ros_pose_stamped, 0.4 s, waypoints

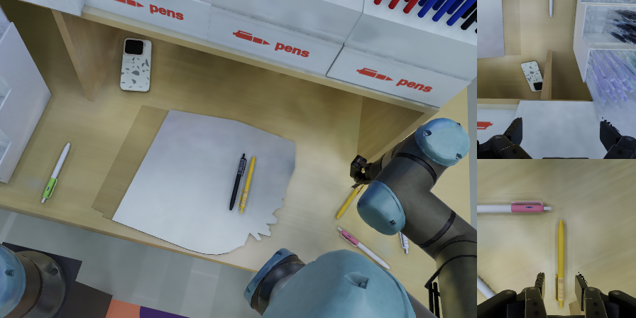R 343 -355 69, 9 -5 -100, 49 87 0, 37. L 382 348 423, 48 -1 -88, 4 100 0, 87. Camera 0 0 866, 40 -7 -91, 17 -97 15
right_pose: {position: {x: 0.3429, y: -0.3548, z: 0.0691}, orientation: {x: 0.254, y: 0.966, z: -0.011, w: 0.049}}
right_gripper: {position: 0.0375}
left_pose: {position: {x: 0.3818, y: 0.3477, z: 0.4232}, orientation: {x: 0.018, y: 0.968, z: -0.003, w: 0.249}}
left_gripper: {position: 0.0875}

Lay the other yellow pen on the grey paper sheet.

right_pose: {position: {x: 0.3427, y: -0.3537, z: 0.0173}, orientation: {x: 0.249, y: 0.967, z: -0.010, w: 0.048}}
right_gripper: {position: 0.0371}
